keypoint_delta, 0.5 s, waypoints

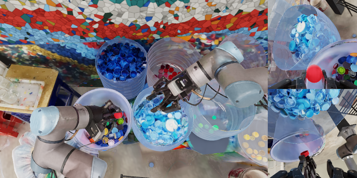R 66 618 195, -73 59 -33, 23 -24 -94, 49. L -74 701 181, 56 78 27, -58 61 -55, 34. Camera 1005, 0 92 38, 100 0 0

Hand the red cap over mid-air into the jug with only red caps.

R466524510473460479501473477 L486491485560435547517467501
